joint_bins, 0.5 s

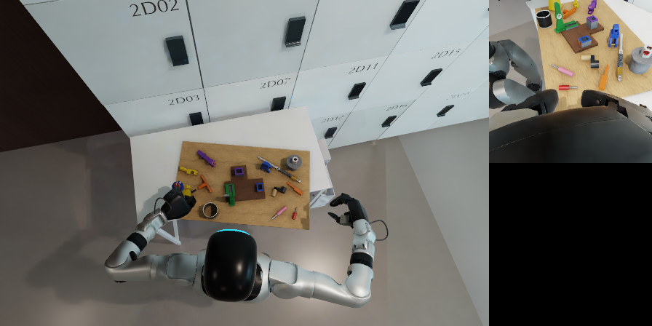R joints 30 -90 -6 8 48 -3 15, 238 -318 156, 15 81 -57, 97 -23 -8, 24, tips -27 69 135, -27 100 127, -55 42 57. L joints 10 80 -29 -13 79 5 37, 248 226 86, 48 13 -87, 29 -96 1, 12, tips 24 72 126, 29 93 125, 56 43 50. Camera -14 -21 1181, 36 2 -93, 8 -100 1

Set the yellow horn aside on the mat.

128 128 128 128 128 128 128 81 128 128 128 128 128 128 128 128 128 125 120 124 135 134 128 130 0 128 128 128 128 128 128 128 128 128
